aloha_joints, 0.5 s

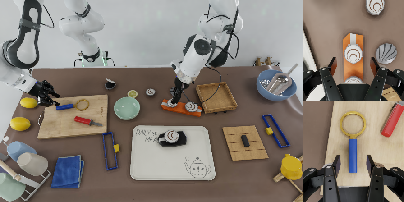R joints 14 1 -37 -128 27 112 -136, 457 -493 96, -8 46 -88, 98 19 1, 50. L joints -16 1 -19 -127 -15 132 84, 448 99 91, -5 -20 -98, -96 27 0, 73. Camera 1044 -44 891, -58 3 -81, 3 100 1
[-0.284, 0.024, -0.333, -2.222, -0.267, 2.296, 1.466, 0.83, 0.238, 0.013, -0.645, -2.238, 0.464, 1.951, -2.375, 0.57]

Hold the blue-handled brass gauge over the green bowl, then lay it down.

[-0.284, 0.024, -0.333, -2.222, -0.267, 2.296, 1.466, 0.83, 0.235, 0.016, -0.637, -2.245, 0.465, 1.958, -2.367, 0.56]
